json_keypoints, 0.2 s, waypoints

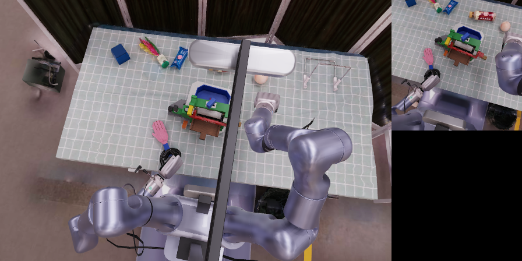R 383 -159 241, -21 33 -92, 96 -13 -27, 36, tips -30 93 115, -48 121 138, -41 79 80, -55 82 68, -71 77 58. L 254 171 25, 69 36 -63, 49 -87 4, 21, tips 9 101 118, 30 116 147, 33 77 94, 46 80 80, 63 78 73. Camera 20 15 1177, 28 4 -96, 14 -99 0
{"right": {"points": [408.1, -198.8, 351.7, 355.9, -155.8, 248.7, 409.3, -163.0, 233.8], "thumb": [-29.5, 92.6, 114.7], "index": [-47.5, 121.1, 137.8], "middle": [-41.5, 78.6, 80.2], "ring": [-55.1, 82.1, 68.0], "little": [-70.6, 76.8, 57.9]}, "left": {"points": [171.3, 127.6, 100.5, 264.1, 152.8, 26.0, 244.1, 188.2, 24.2], "thumb": [8.7, 101.4, 118.4], "index": [29.8, 115.6, 146.7], "middle": [32.6, 77.4, 94.2], "ring": [45.6, 80.3, 80.0], "little": [62.6, 77.8, 72.8]}}

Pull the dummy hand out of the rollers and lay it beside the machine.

{"right": {"points": [407.8, -198.9, 351.5, 352.8, -155.3, 249.4, 411.8, -163.3, 232.9], "thumb": [-29.3, 92.8, 114.2], "index": [-47.5, 120.4, 137.6], "middle": [-41.4, 78.6, 80.1]}, "left": {"points": [173.5, 127.5, 99.6, 262.1, 161.4, 25.5, 252.3, 178.7, 24.4], "thumb": [8.8, 101.3, 118.6], "index": [29.8, 115.5, 146.7], "little": [62.5, 77.8, 72.7]}}
